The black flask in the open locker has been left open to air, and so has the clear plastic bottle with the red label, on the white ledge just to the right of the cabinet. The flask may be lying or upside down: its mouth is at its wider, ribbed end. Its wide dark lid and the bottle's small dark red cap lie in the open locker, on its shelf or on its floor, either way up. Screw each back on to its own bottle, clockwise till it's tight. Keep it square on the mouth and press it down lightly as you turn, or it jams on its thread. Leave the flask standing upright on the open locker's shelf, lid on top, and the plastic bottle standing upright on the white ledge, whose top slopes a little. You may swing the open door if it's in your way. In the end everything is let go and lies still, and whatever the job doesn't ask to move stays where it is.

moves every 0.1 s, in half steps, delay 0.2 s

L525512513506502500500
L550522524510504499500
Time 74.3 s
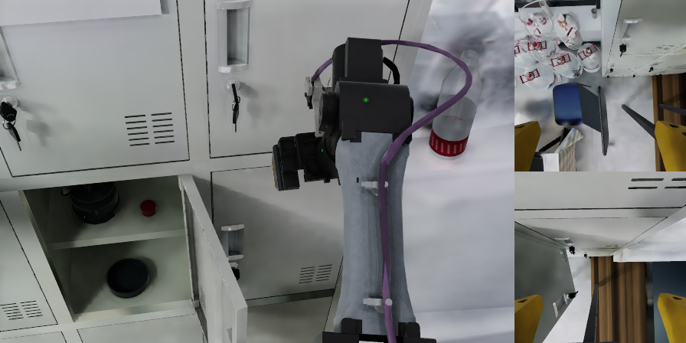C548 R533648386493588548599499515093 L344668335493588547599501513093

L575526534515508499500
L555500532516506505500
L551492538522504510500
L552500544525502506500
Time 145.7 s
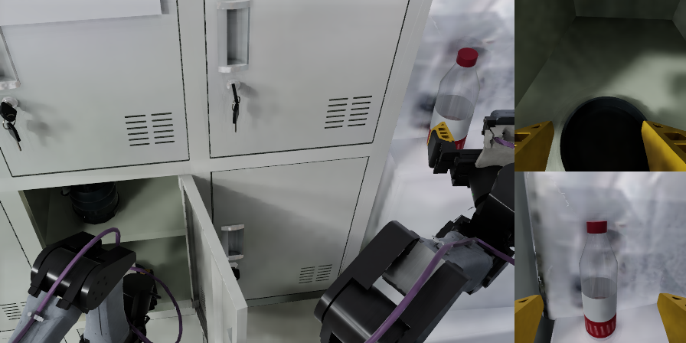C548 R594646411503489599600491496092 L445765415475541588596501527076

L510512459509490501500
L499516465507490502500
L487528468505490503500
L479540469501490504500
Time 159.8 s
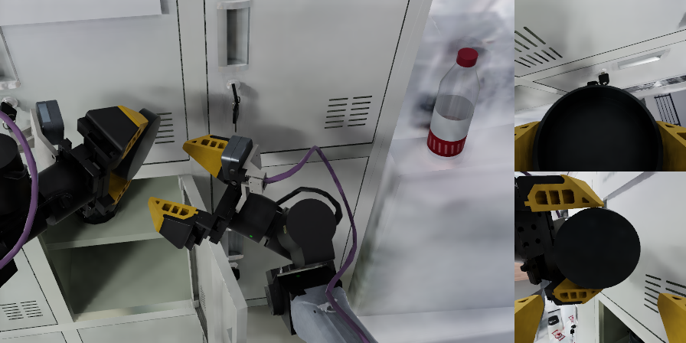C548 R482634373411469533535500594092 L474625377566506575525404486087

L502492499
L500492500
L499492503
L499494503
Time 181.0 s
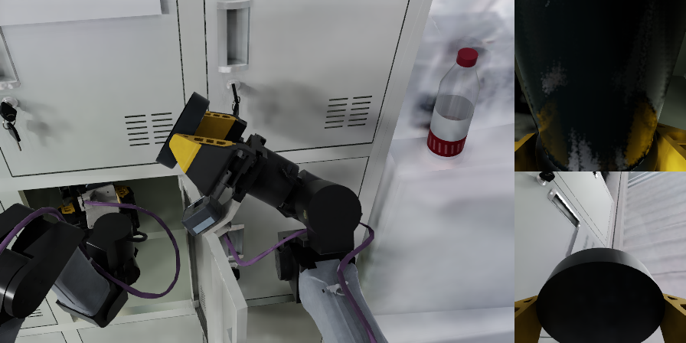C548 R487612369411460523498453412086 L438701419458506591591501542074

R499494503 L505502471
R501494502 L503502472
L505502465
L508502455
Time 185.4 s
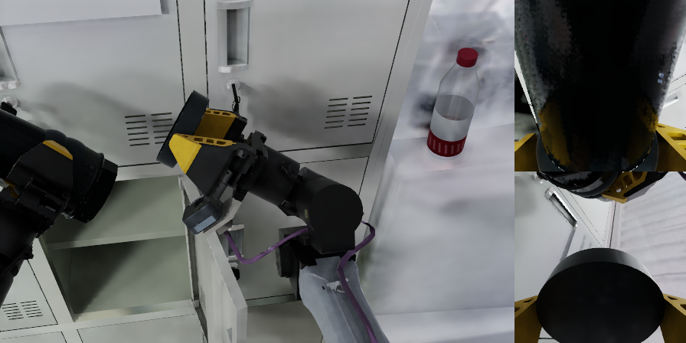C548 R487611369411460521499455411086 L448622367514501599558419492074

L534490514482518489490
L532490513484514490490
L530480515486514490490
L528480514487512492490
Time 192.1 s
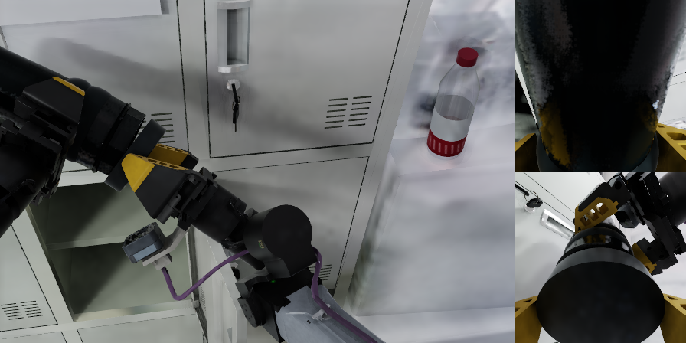C548 R473617365418451531506440420086 L457609372528508596540408496074

R491486503500486487490
R491488503499484485490
R486490502499486485490
R484492501498488488490 L501504502
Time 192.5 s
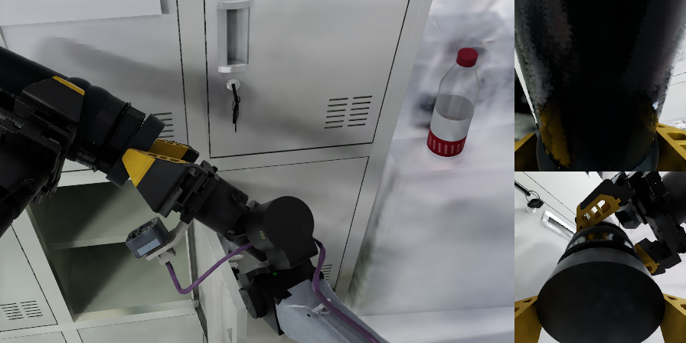C548 R473616366416454528506440420086 L457608372528508596539408496074

R483494499497492492490 L501504502
R482496497498492494490 L500504500
R483496499498494494490 L502504499
R485496499499494496490
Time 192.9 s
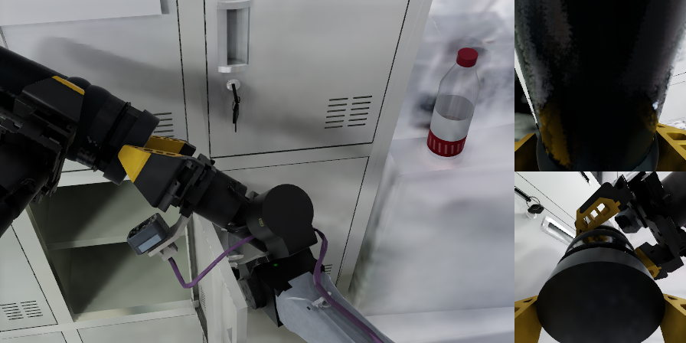C548 R472616366414457526507439421086 L457608372528508596539408496074

R487496498501496496490
R489494497
R489492497
R491492499
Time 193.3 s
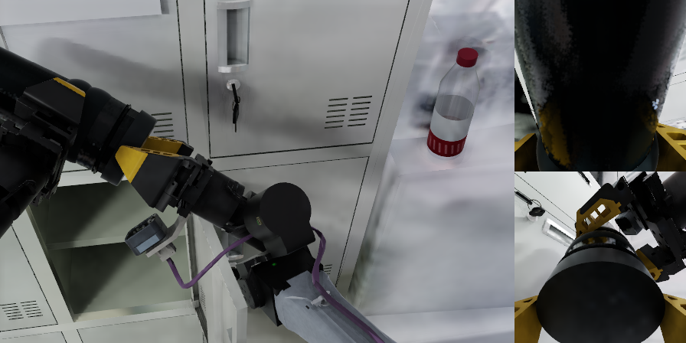C548 R471616366413457526507439421086 L457609372528509596540409497074

R491492499
R493492498
R495492497
R497494497
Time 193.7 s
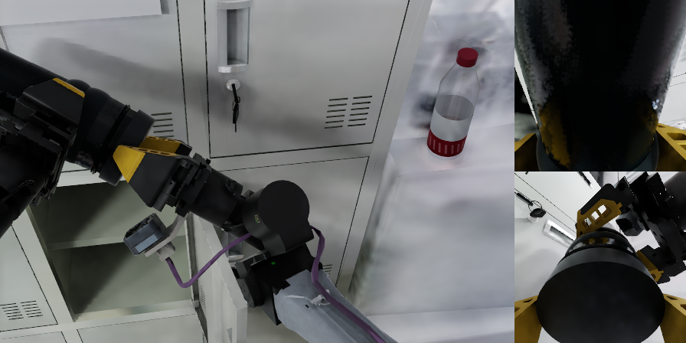C548 R471616366413458525506439421086 L456609372527509596540409497074

R497498497 L505502503
R499498496 L505502503
L505502503
L505502503
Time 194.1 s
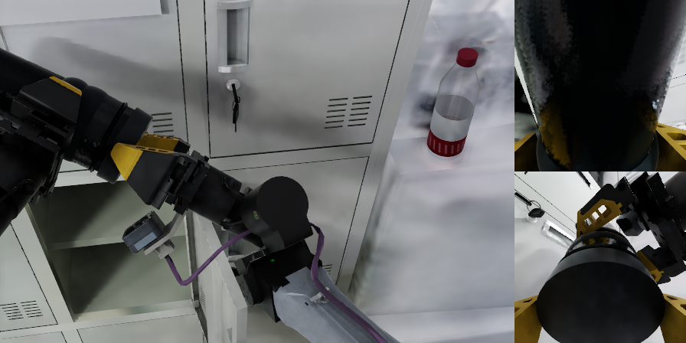C548 R470616366412459525506439421086 L456608372527508596540408497074

L505502503
L505502503
L505502503
L503502501
R493496498
R489494499
R490494501
R490494501 L506500498
R490494501 L508502497
R492494501471486508490 L508502497
R494496500442472515490 L509502497498506501490
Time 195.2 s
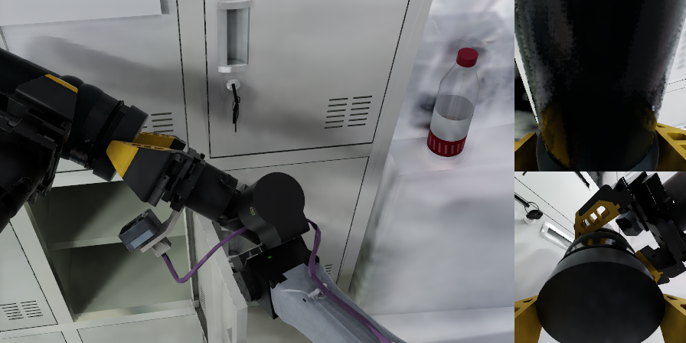C548 R469615367412459524507439421086 L455608372525508597539408497074

R496496499417460523490 L513504496498508501490
R496498499404454528490 L513502494498508501490
R496498499397452528490 L513502494498508501490
R496498499394450529490 L513504496498508501490
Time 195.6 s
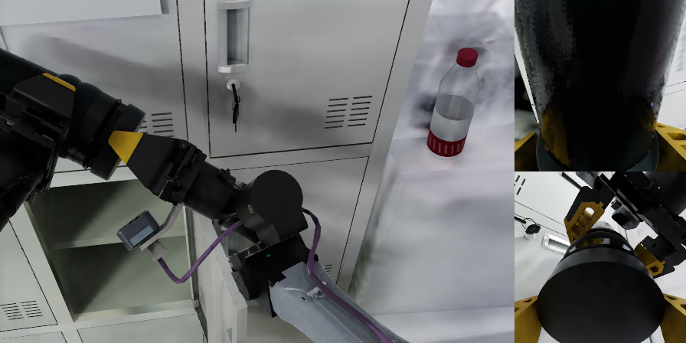C548 R468615367412459524519423439086 L454608372524507597539408497074

R496498499392448529490 L511504496498508501490
R497498499392448529490 L511502494497508499490
R498502501390448530508 L506502498
R501502502387448529500
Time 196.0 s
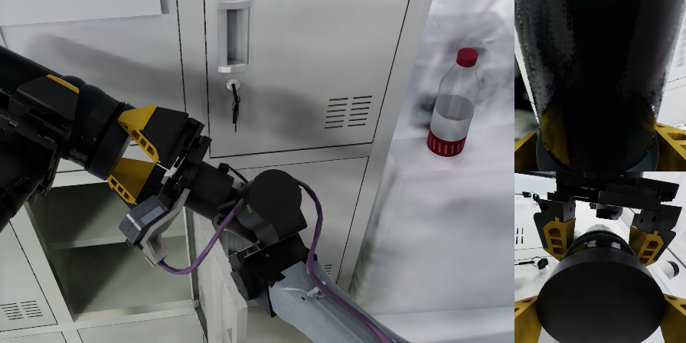C548 R468614366412459524540409489086 L455608372526508596540408497074

R501502502384446530500
R501502502384446530500
R501502502415460522500
R501502502446476514500
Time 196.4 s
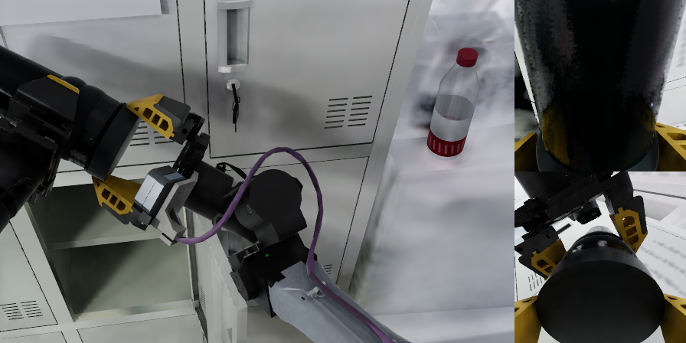C548 R468614366412458524548425545087 L455608372526508596539408497074

R501504502471488508500
R499504503484494503500
R499504503490496501500
R499504503494498500500
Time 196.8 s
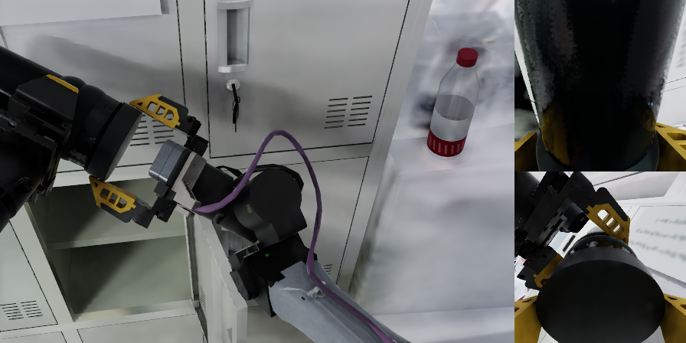C548 R468614366412458524546444569087 L455608372526508596539408497074

R499506503
R499506503
R501506502
R499506503
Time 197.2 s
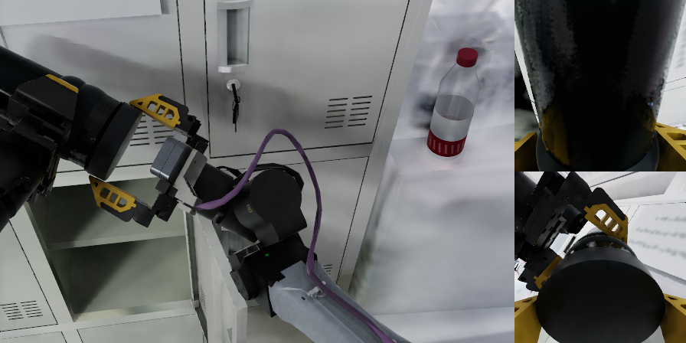C548 R468614366412458524545446571087 L455608372526508596539408497074

R499506503
R499506503
R499506503
R501506502468486506500
R501506502437472514500
R503506501412460521500
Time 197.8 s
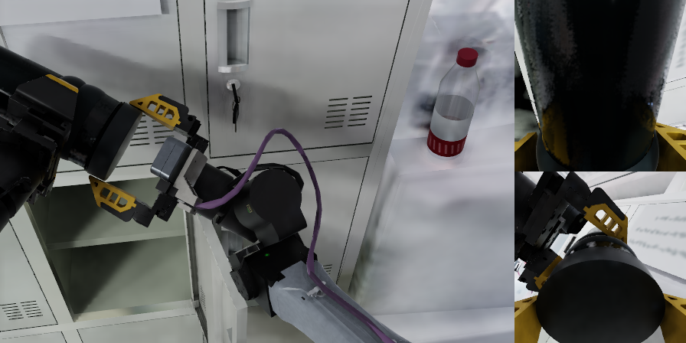C548 R468614366412458524545447572087 L455608372526508596539408497074

R503508501399452525500
R503508501393448527500
R503508501389448528500
R503508501418460519500
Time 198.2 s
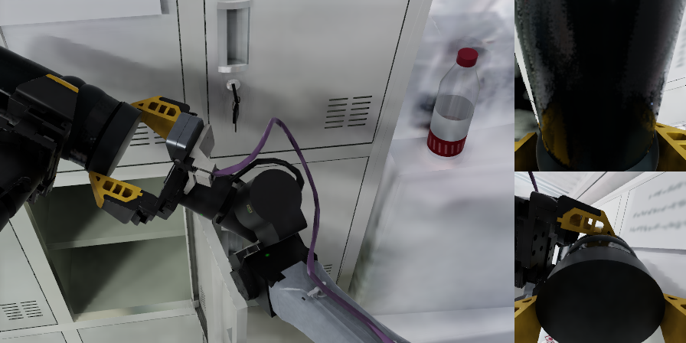C548 R468613366413458524534482592087 L455608372527508596538408497074

R501508502447474511500
R500508500468484506500
R500508500480490502500
R500508500484492503500
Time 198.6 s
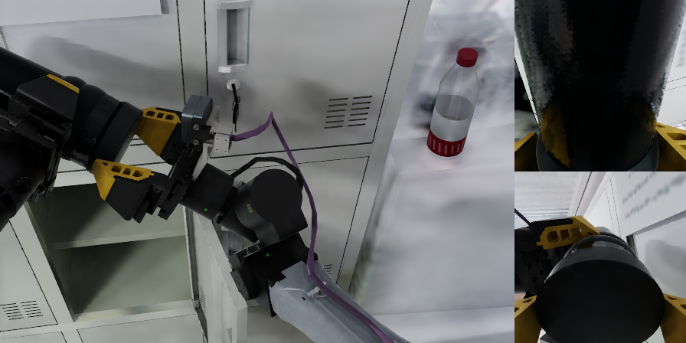C548 R468613367413458525519517597087 L456608372527508596538408497074

R500508500484492503500
R500508500484492503500
R500508500484492503500
R500506500486492502500
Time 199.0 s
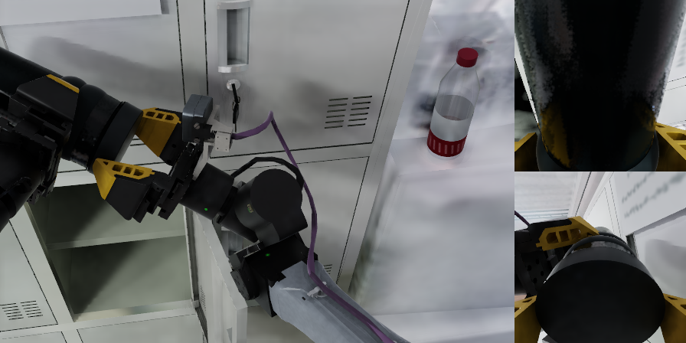C548 R468613367413458525519519596087 L456608372527509596538408498074

R500504500488494502500
R499502498490494501500
R499502498492494503500
R499500496494496502500
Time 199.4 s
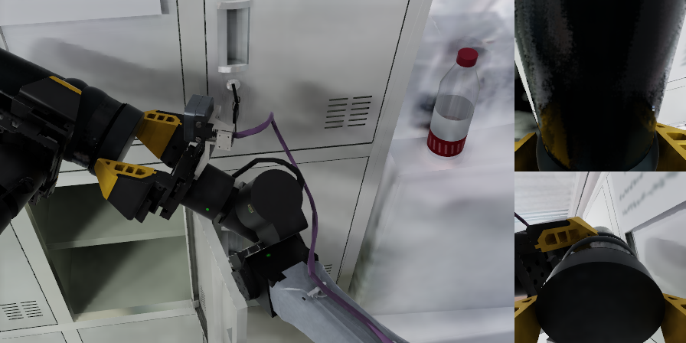C548 R469614367413458525517522596087 L456609372527510596539408499074

L500496500
L500494500
L500494500
L500494500
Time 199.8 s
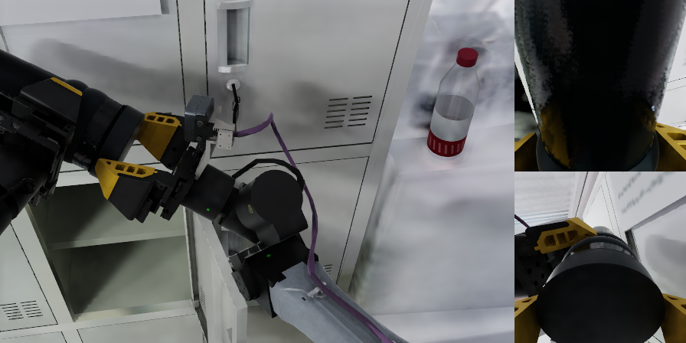C548 R469615367413459525516524596087 L456610372527511596539408499074

L500494500
L500494500
R499498498469484508500 L500494500
R501498497440470516500 L500494500
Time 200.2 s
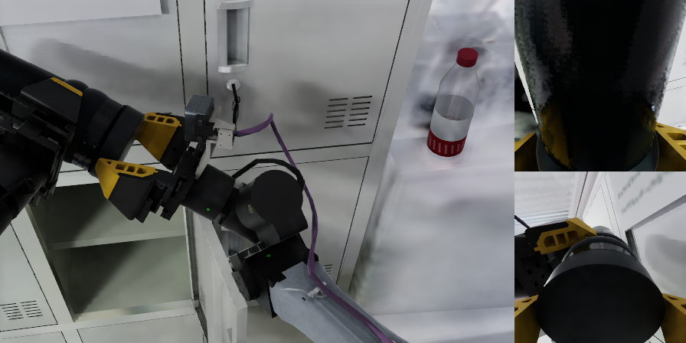C548 R469615367413459525516525596087 L456610372527511596540408499074

R501500497413458523500 L500494500
R501500496397450528500 L501490502
R501500496392446529500 L501488502504500492490
R500500494388444531500 L500484500506500492490
